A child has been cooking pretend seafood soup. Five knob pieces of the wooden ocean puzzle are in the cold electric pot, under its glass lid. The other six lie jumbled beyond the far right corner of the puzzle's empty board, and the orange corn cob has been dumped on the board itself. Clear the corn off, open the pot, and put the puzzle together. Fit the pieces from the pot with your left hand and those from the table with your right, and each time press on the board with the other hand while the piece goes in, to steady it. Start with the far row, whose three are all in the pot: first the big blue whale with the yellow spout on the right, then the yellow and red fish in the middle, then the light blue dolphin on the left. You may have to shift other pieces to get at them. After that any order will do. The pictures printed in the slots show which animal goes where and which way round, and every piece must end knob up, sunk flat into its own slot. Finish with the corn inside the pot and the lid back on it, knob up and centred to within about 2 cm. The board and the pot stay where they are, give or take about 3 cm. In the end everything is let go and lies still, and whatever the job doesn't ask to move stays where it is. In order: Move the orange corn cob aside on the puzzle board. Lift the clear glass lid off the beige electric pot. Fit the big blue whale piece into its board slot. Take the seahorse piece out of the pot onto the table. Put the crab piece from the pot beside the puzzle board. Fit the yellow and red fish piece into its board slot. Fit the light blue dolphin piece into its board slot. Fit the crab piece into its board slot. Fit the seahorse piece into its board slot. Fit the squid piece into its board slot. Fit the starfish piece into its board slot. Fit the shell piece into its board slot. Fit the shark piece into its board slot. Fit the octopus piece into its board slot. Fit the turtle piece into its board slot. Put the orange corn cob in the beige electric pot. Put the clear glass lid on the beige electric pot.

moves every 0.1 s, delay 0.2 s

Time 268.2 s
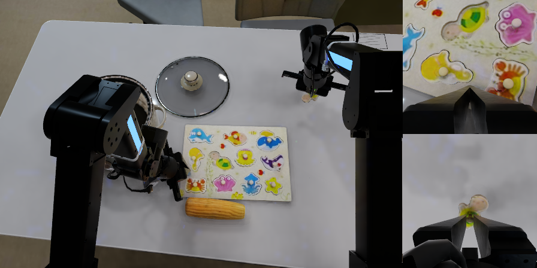C563 R572700377527595515419514557010 L481711331546586522525512404000

R511509432502551486491 L488510488495498507500
R511509432504550483491 L488511488495498507500
R509512444504541484491 L488511488495498507500
R508514458504531486491 L488511488495498507500
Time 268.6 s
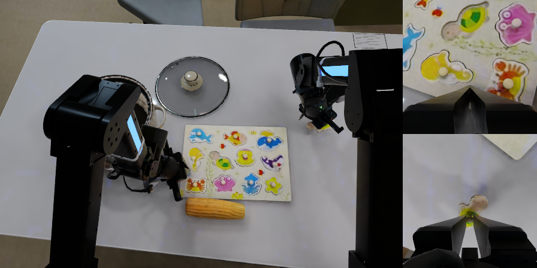C563 R575704353544590494471521593010 L481711331546586522525512404000

R507514476503517491491 L487511488495498507500
R505513485500507495491 L487511488495498507500
R504509494499502497491 L488511488495498507500
R504508494498501497491 L488511488495498507500
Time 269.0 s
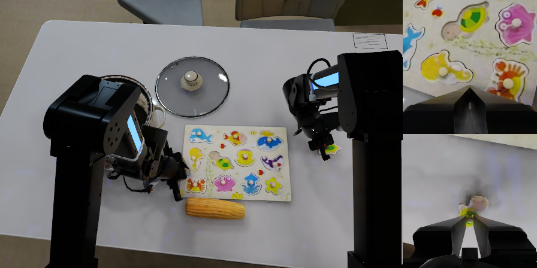C563 R576708343549586486498518598010 L481711331546586522525512404000

R505506494498500497491 L488511488495498507500
R505505495 L488511488495498507500
R504504495 L488511488495498507500
R504504494 L488510488495498507500
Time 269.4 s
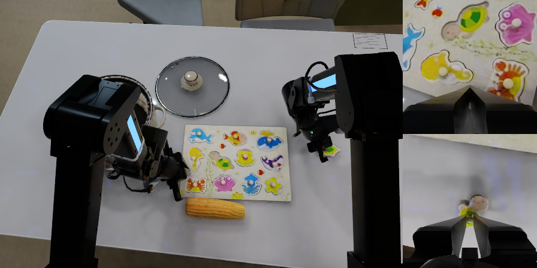C563 R576710343550586486499517599010 L481711331546586522525512404000

R503504494 L487510488495498507500
R503504494 L487511488495498507500
R503504494 L488511488495498507500
R503504494 L488510488495498507500
R503503494 L488511488495498507500
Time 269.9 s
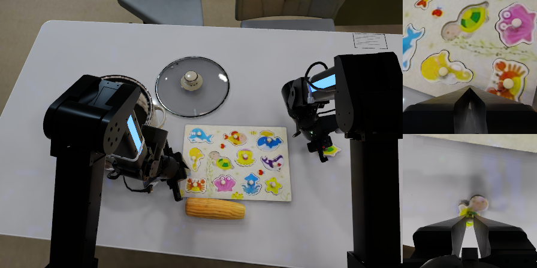C563 R576710343551585486499517599010 L481711331546586522525512404000

R502502494 L488511488495498507500
R502501495 L488511488495498507500
R501501496 L487511488495498507500
R500501496 L487510488495498507500
